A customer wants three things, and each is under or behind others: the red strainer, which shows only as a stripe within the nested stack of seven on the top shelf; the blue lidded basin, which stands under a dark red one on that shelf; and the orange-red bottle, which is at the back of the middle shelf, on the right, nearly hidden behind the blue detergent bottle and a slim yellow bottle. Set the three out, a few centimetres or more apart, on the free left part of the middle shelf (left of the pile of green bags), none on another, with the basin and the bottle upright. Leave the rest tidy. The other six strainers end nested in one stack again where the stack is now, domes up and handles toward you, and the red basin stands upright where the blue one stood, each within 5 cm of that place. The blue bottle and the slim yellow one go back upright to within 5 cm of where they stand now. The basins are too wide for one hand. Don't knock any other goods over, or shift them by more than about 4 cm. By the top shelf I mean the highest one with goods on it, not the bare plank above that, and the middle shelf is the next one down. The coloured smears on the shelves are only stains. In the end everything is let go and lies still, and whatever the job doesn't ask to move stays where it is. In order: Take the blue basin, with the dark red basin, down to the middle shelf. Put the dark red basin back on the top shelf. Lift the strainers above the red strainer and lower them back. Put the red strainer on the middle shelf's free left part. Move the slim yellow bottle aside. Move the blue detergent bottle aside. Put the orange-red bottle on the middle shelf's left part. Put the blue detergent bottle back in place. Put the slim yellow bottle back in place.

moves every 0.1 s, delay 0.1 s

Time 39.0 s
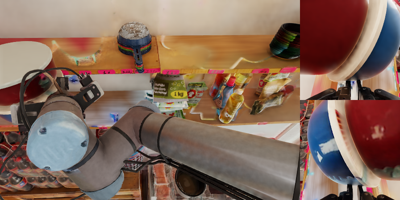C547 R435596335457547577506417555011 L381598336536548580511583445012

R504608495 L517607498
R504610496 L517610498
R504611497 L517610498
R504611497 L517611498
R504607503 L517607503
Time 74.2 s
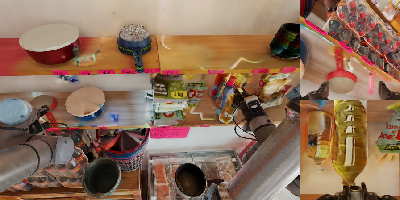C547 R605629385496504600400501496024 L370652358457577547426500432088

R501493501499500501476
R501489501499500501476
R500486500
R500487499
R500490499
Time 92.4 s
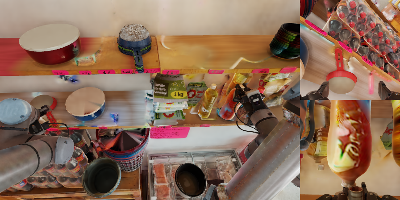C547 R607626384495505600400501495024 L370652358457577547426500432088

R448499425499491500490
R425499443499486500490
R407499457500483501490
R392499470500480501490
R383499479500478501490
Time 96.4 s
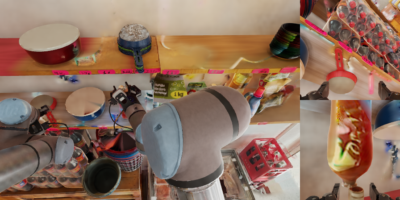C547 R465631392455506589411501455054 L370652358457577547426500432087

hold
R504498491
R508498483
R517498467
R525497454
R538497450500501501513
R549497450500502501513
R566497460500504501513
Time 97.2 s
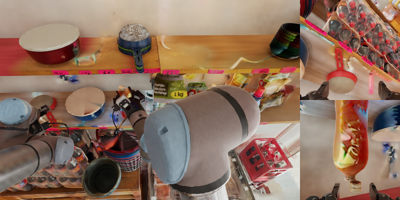C547 R474631380456506590410501456057 L370652358457577547426500432087

R579497469500506501513
R596498477500508500508
R608498481501509500500
R617498484500510500500
R621498486500510500500
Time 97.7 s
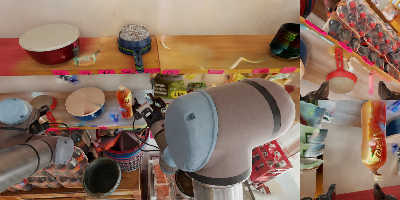C547 R503631373463506593407500463067 L370652358457577547426500432087

R623499488500510500500
R623500490499510500500
R623501493498510500500
R622502496498509499500
R621503499497509499500
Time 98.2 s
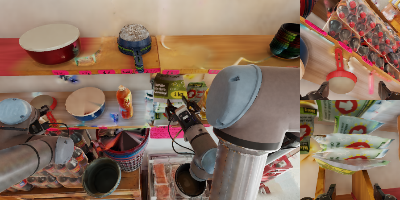C547 R537631372472507596404500472067 L370652358457577547426500432087

R620505501496508499500
R620505502496508499500
R620506503496508500500
R620506504496508500500
R620507504496508500500
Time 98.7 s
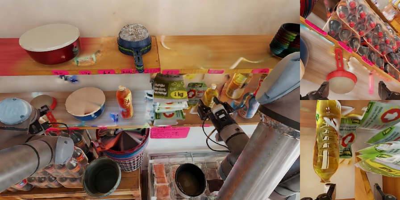C547 R573633374481512597402500481067 L370652358457577547426500432087

R620506504495508499500
R620506504495508499500
R619506504495508499500
R619506504495508499500
R609505504496507499500
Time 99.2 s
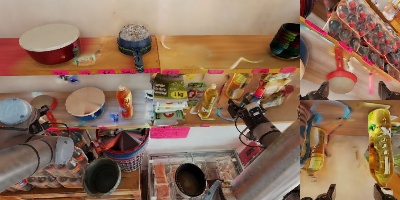C547 R612636376490518598401500490067 L370652358457577547426500432087

R599505504497507499500
R578503503497505499500
R561503502498504499500
R540502502
R524501501
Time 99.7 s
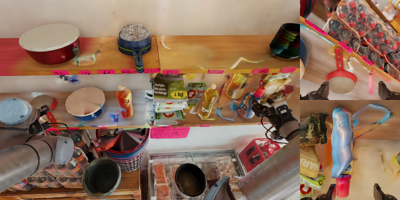C547 R634637377495520598400500495067 L370652358457577547426500432087

R513500501
R507500500
R504500500
R502500500
hold
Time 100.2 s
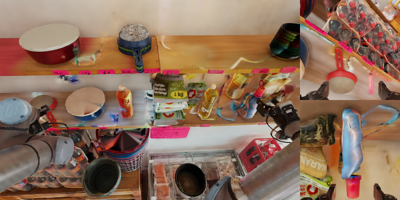C547 R637637377496521598400501496067 L370652358457577547426500432087

hold
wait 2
R499500510500500500494
R499500519500500500494
R498500532500500501494
R498500542
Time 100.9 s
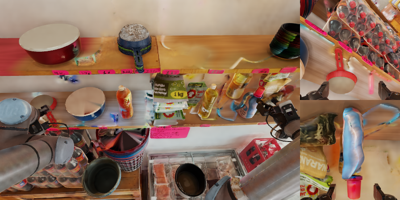C547 R637637381496521598400501496063 L370652358457577547426500432087

R498500543500500500460
R498500541500500500460
R498500530500500500460
R498500520500500500460
R499500511500500500460
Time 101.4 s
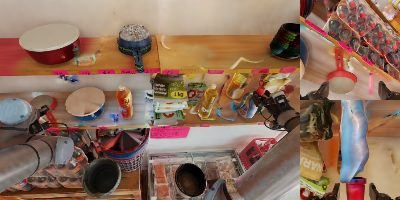C547 R636637391496521598400501495040 L370652358457577547426500432087

R499500506500500500460
R499497502500500500460
R499493500500500501460
R500489498
R499486498
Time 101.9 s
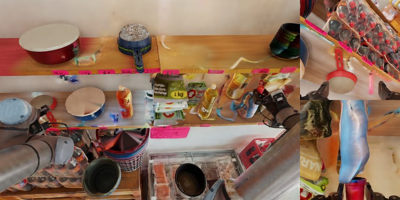C547 R636636393496521598400500496040 L370652358457577547426500432087

R499487498
R499490498
R499494499
R500496499
R500497499
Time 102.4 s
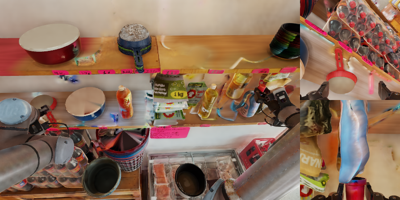C547 R636634392496521598400500495040 L370652358457577547426500432087

R500497499
R499498500
hold
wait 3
R490500503
R480500506
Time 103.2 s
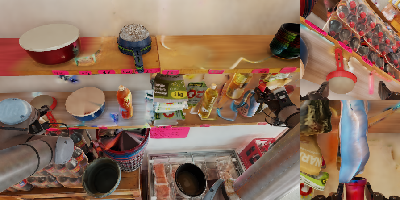C547 R636633392496520598400500495040 L370652358457577547426500432087

R463500511
R450500515
R442500524
R439500531
R444500542
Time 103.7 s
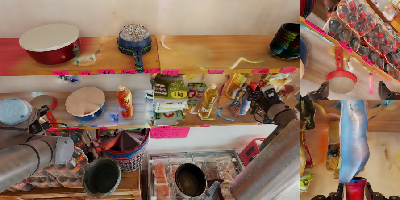C547 R623633397496521598400500495040 L370652358457577547426500432087

R450501552
R461503551
R469505549
R479511536
R487515525
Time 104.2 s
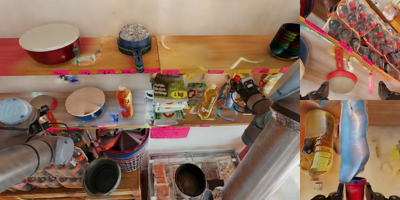C547 R609634411495520598400500495040 L370652358457577547426500432087

R493514514499500500525
R497511508500500500525
R499507504500500500525
R500504502500500500525
R500503501500500500525
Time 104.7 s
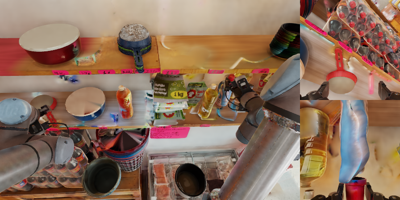C547 R608636414495520598400500495053 L370652358457577547426500432087

R501504501499500500511
R501503501
R501502500
hold
hold
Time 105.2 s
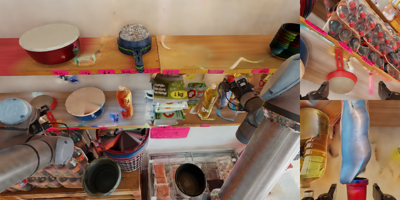C547 R608637414495521598400500495065 L370652358457577547426500432087

hold
R500499491
R500497482
R501495464
R501492449
R501490434
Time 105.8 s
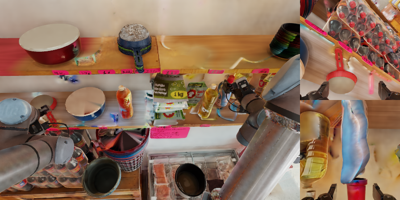C547 R609637407495521598400500495065 L370652358457577547426500432087

R501489424
R495488427502500500493
R489488432502500500493
R475489446504500500493
R463489458506500500490
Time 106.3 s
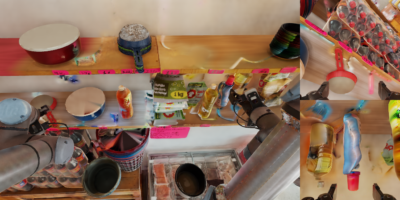C547 R608634388495520598400500495062 L370652358457577547426500432087

R447488471508500500500
R435488480510500500500
R429489487510500500500
R427489491510500500500
R438491493509500500500
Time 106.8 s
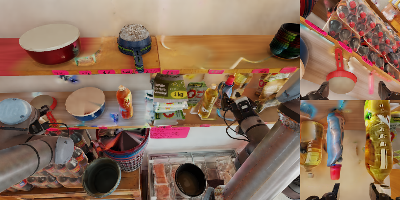C547 R591631381496512599400501495054 L370652358457577547426500432087

R449492494508500501500
R465494496505500501500
R479496497504500501500
R488498498
R494499499
